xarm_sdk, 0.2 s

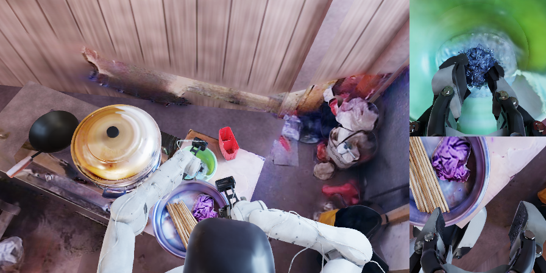R 359 -63 232, 34 16 -93, 43 -90 0, 89. L 591 103 36, 34 -13 -93, -37 -93 -1, 23. Camera 65 33 1341, 47 3 -88, 11 -99 2
right.set_servo_cartesian([359.3, -62.8, 232.4, -179.9, -22.2, 25.2])
right.set_gripper_position(630)
left.set_servo_cartesian([590.7, 102.8, 36.2, -179.4, -21.3, -21.8])
left.set_gripper_position(165)

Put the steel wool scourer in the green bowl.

right.set_servo_cartesian([359.3, -62.8, 232.5, -179.9, -22.2, 25.2])
right.set_gripper_position(637)
left.set_servo_cartesian([590.6, 101.8, 27.0, -179.9, -21.4, -20.8])
left.set_gripper_position(0)
